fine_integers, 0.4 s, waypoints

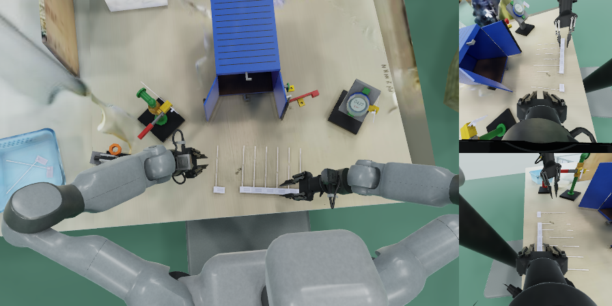R 267 -97 45, 1 68 -73, 99 -8 -6, 33. L 377 144 89, 17 -45 -88, -98 -3 -18, 22. Camera 109 85 1492, 20 -1 -98, -8 -100 0
26719,-9740,4492,-18665,-16827,-6679,3307,37655,14359,8860,20097,-20443,6741,2195

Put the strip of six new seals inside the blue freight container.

26116,-16088,4441,-18784,-16394,-7120,3360,43622,15422,11255,20644,-20207,9402,1141
